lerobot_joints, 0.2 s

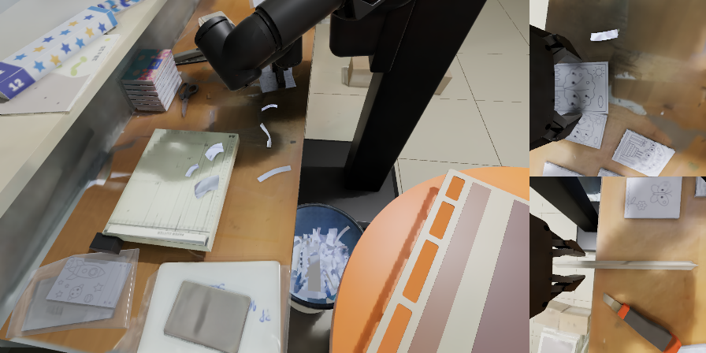R joints 90 -46 -63 -143 -91 68 -22, 55 -421 40, 0 0 -100, 6 -100 0, 39. L joints 106 142 56 -146 141 -46 68, 195 41 25, 6 -15 -99, 33 -93 16, 92. Camera 76 841 620, 14 -54 -83, -99 -15 -7
{"right_j1.pos": 90.3, "right_j2.pos": -45.6, "right_j3.pos": -62.9, "right_j4.pos": -143.0, "right_j5.pos": -91.1, "right_j6.pos": 67.7, "right_j7.pos": -22.5, "right_grip.pos": 36, "left_j1.pos": 106.0, "left_j2.pos": 141.9, "left_j3.pos": 56.4, "left_j4.pos": -145.7, "left_j5.pos": 141.3, "left_j6.pos": -45.6, "left_j7.pos": 68.2, "left_grip.pos": 86}

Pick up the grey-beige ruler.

{"right_j1.pos": 89.4, "right_j2.pos": -46.7, "right_j3.pos": -58.9, "right_j4.pos": -141.0, "right_j5.pos": -88.8, "right_j6.pos": 65.3, "right_j7.pos": -22.6, "right_grip.pos": 37, "left_j1.pos": 105.9, "left_j2.pos": 148.8, "left_j3.pos": 59.7, "left_j4.pos": -140.9, "left_j5.pos": 144.8, "left_j6.pos": -42.6, "left_j7.pos": 69.6, "left_grip.pos": 77}
